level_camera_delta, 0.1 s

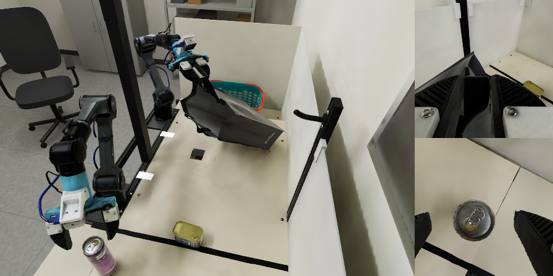R -315 641 313, 10 88 -46, -96 -3 -26, 91. L -20 434 820, 52 24 -82, -84 0 -54, 25. Camera 825, 0 67 75, 100 0 0

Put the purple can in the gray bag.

R499536499513499502501 L500500500500500500475
